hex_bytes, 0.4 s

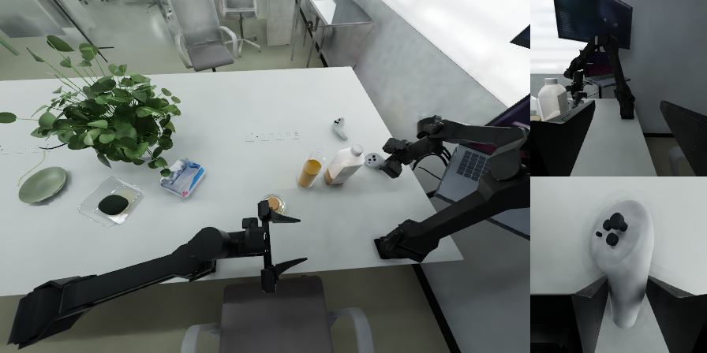R 523 581 360, -15 98 14, 69 0 72, 36. L 77 386 38, 99 -9 7, 7 0 -100, 78. Camera 603, 0 88 47, 100 0 0

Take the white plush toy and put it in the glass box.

8177DC72D7F58057FDFFF80080080080080080018C
